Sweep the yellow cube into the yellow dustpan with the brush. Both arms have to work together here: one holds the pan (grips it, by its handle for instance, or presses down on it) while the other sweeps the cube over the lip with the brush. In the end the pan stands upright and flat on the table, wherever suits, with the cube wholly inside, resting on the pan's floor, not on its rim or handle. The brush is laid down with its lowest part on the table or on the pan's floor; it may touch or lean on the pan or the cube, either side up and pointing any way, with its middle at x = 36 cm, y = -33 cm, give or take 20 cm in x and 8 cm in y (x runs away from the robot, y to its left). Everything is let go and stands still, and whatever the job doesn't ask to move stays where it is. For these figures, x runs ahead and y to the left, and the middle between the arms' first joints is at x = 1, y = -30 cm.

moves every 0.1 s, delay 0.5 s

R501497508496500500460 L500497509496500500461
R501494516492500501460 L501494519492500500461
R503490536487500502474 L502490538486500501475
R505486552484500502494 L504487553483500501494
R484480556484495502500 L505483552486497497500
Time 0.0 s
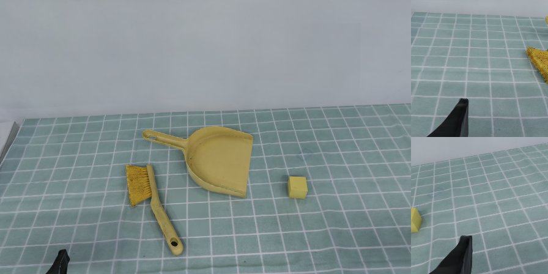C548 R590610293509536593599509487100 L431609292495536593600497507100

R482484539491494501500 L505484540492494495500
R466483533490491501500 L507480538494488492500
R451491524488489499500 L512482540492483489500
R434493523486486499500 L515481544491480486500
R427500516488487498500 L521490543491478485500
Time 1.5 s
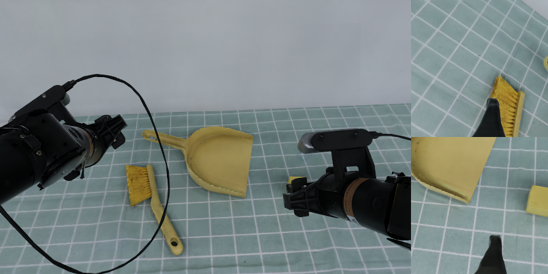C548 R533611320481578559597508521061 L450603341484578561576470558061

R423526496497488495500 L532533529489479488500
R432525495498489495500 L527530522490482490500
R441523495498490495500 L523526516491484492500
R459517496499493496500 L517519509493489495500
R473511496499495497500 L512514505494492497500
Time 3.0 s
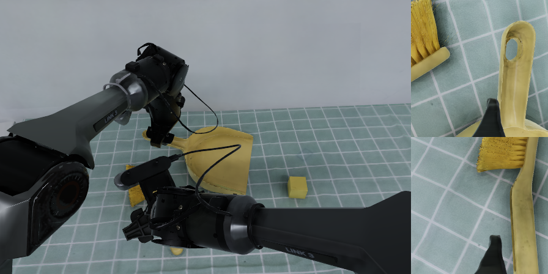C548 R475630319473585546587501549061 L473624369487594532524471593061

hold
hold
R499504501 L500503500
R499507502 L500506501
R497516504 L499514502499500501500
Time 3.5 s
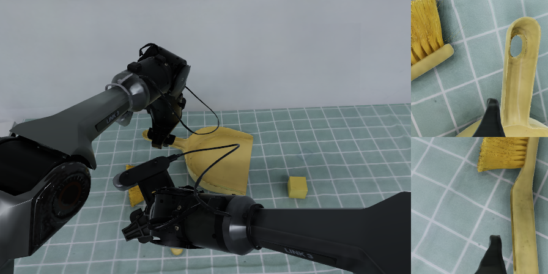C548 R475630319474585546587500549061 L473624368487594531524472593061

R496522507 L499521502
R494528509 L499526503498500501500
R493530510 L498528504
R495525511 L497525504
R496520511 L497521504499500501500
R497511510 L496514504
R497505508 L495509504
R498503506500502502460 L496503504502500500460
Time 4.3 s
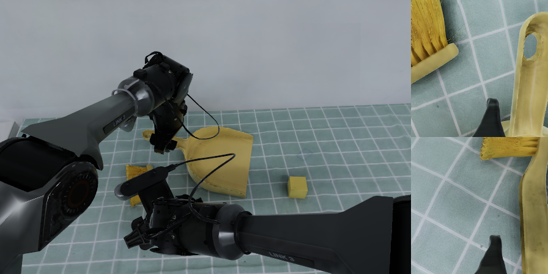C548 R474640319475586545586499550061 L474632368486595528524475594061

R500503505500502501460 L496499505502500500460
R501503505500501501460 L496499505502500500460
R503503504500501500473 L495499503501500500474
R503502504500501500478 L495499503501500500474
R503502504500501500478 L497499503501501500474
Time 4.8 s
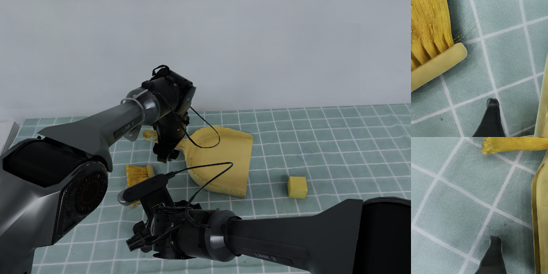C548 R472645321474585545587500550047 L474638368485595526524478595046

R503502504500501500478 L497499502
R502502503 L498499501
R502502502
R501502501
R501502501
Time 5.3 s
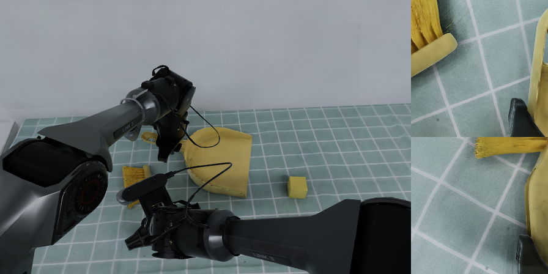C548 R472645322474585545587500550023 L474638369486595527524477594027

R501502501
hold
hold
hold
R502498499
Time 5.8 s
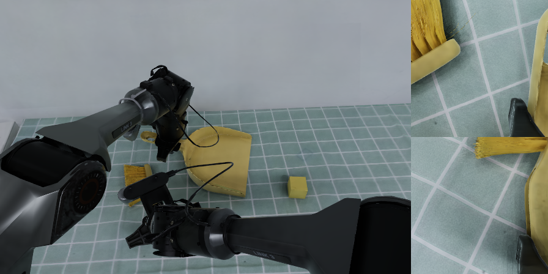C548 R472645322474585545587501549023 L473638369486595528524476594027

R503495498
R509487492500502499490 L501497501
R516480486500504499490 L502494502
R526472476500507498490 L507487508502501500490
R530462469501509498490 L512480515505502500490
R535460461501510499490 L517476523506504500490
R541463457501511499490 L520476527507507501490
R552471456501514498490 L514481520504509503490
R559478457501516496490 L506487512502511505490
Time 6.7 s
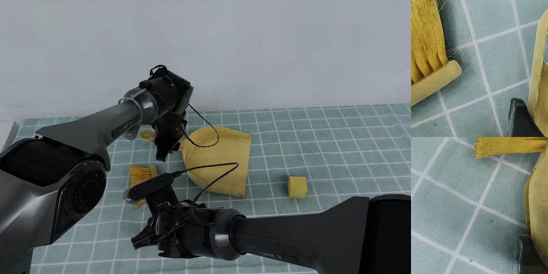C548 R478644320478586546589498546023 L473637370486595529525475594027

R568484463501517496490 L492496499499510507490
R574487469501518495490 L481503490497510507490
R579489480501519495490 L477508486496507506490
R581489488501519495490 L479507487497505504490
R582490499500519495490 L487505493499503502490
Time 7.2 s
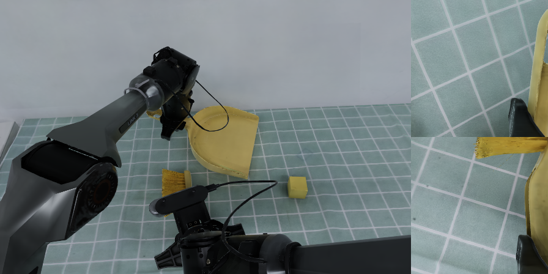C548 R497633305491587549595493530023 L477627379487592538533468589027

R583491507500519496490 L494503497
R578496512499518496490
R573500514499516496490 L502498502
R557510512499512497490 L503497502
R542518510500508498490 L502496502
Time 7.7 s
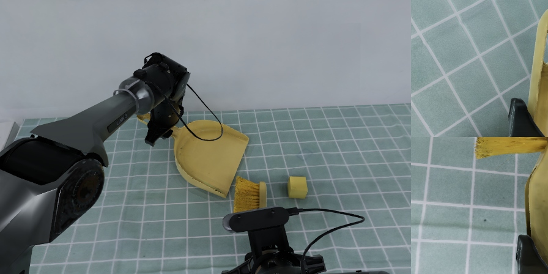C548 R526630297509586549598485509023 L470631374483593533544477587027

R521523507500503500490 L502496502
R509525504 L502496502
R501520501 L502497502
R499513500 L502498502
R499505500 L501498501
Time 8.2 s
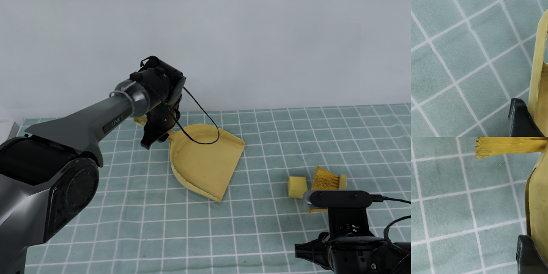C548 R558633303527586543596478485023 L468632373483593533545478586027

L501498501
hold
R500498498
R501498498
R500498499
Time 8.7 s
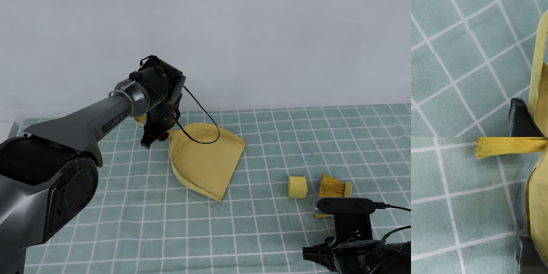C548 R560641304526586543596478484023 L468632373483593533545477586027

R500498499
R500498499
R500498500
hold
hold
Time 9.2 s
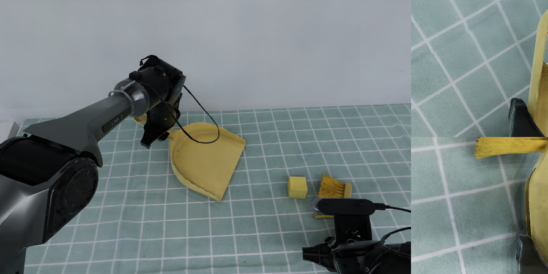C548 R560641304527586543596478484023 L469631374483593534545477586027

hold
hold
hold
hold
R497500501 L500503500501500503490
R494501502 L500505500502500506490
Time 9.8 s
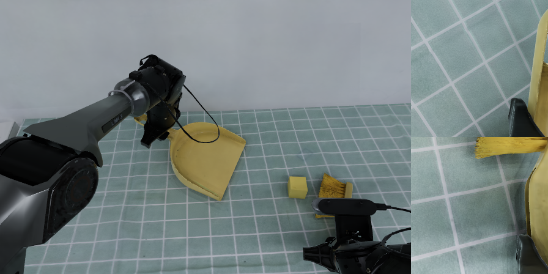C548 R560641304527586543596479484023 L469631374483593534545477586027

R487502506 L500507500503500508490
R481503509 L500510499503500509490
R473504512 L500512497501500507490
R468504514 L499513496499500505490
R460503517 L498514496498500503490
R455502519 L498515496498500503490
R451501520 L498515496497500502490
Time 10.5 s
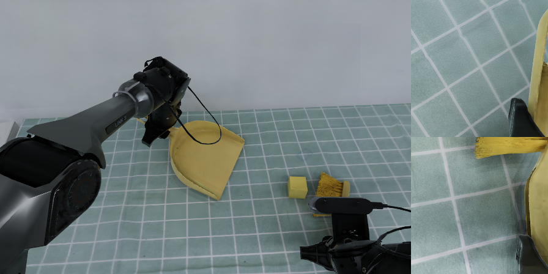C548 R558641306526586544596479484023 L469630375478590538547475585027

R451501520 L498515496497500502490
R453501519 L498513496497500502490
R456501518499500500490 L498511496497500502490
R461501516 L499509496
R465501515 L499505497
